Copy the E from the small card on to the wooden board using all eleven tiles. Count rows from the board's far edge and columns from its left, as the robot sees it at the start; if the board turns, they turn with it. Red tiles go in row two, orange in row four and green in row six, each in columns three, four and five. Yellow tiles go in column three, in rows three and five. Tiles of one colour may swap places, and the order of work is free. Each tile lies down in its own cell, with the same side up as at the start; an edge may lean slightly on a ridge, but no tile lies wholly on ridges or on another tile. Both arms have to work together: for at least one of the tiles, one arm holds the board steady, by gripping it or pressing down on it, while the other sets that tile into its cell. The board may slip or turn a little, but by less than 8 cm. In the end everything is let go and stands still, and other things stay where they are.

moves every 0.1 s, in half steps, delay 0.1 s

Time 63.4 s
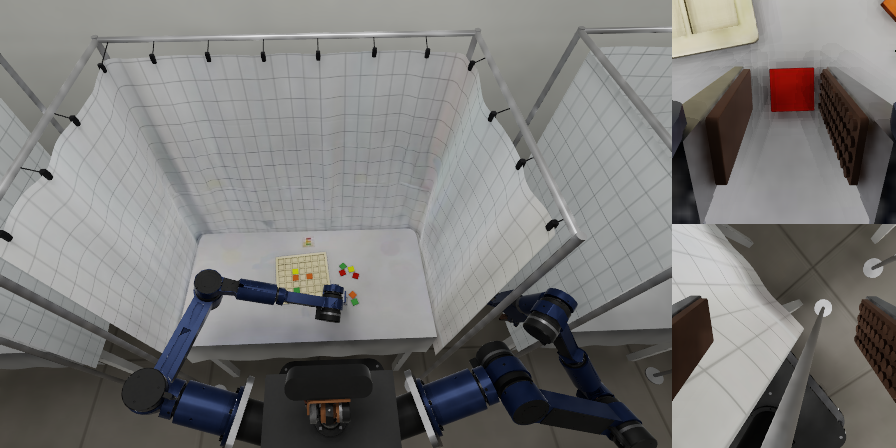C557 R619761344498596528577519439063 L498828374501597525600500496032

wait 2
L501508502
L505522503499496498500
L505524503499494498500
L503512500
hold
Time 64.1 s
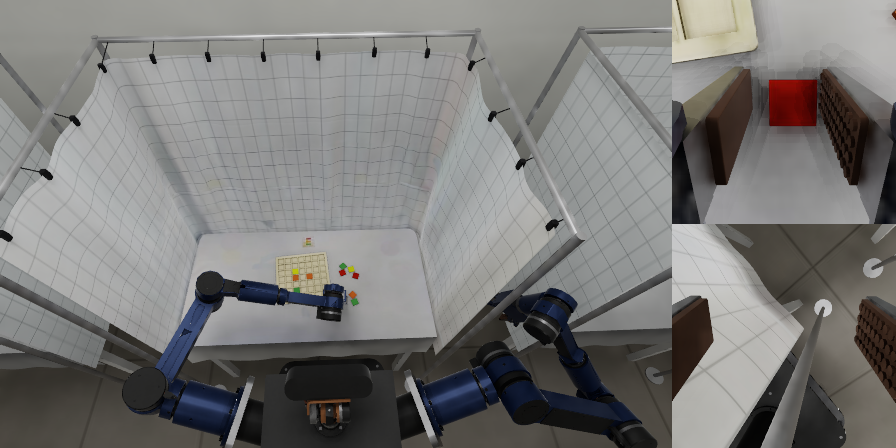C557 R619761344498596528577519439063 L498831376500597524600500499032

hold
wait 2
L502504499
L503508497
L503508497
L503506497
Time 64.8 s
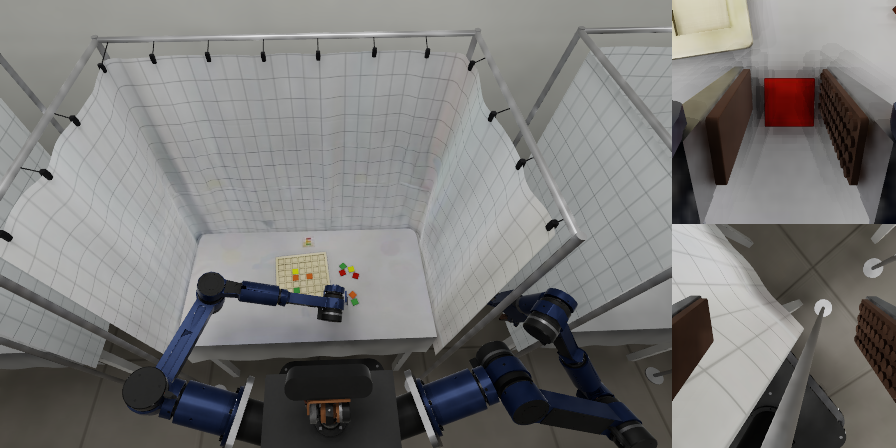C557 R619761344498596528577519439063 L499833376500597524600500499032

L502504499
L502504499
L502502499499500498482
L502502499499500498482
L500500500500500500488
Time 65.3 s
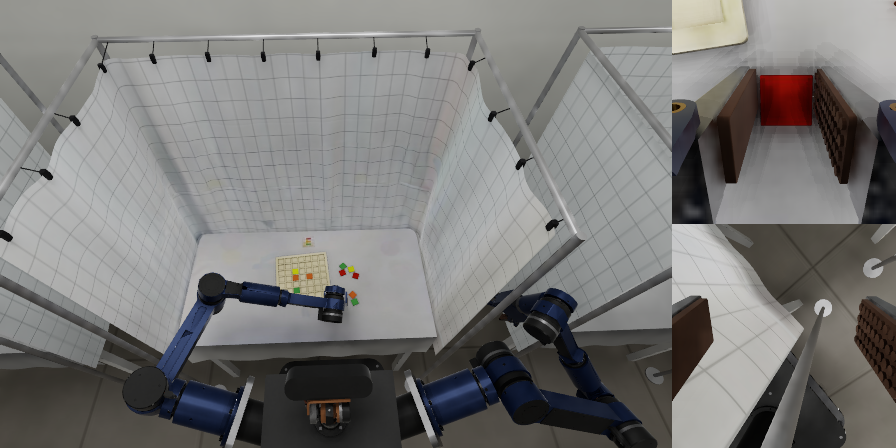C557 R619761344498596528577519439063 L499833375500597524600500499024

L500500500500500500493
L499498498500500500493
L500498500500500500493
L500494500
L500490500
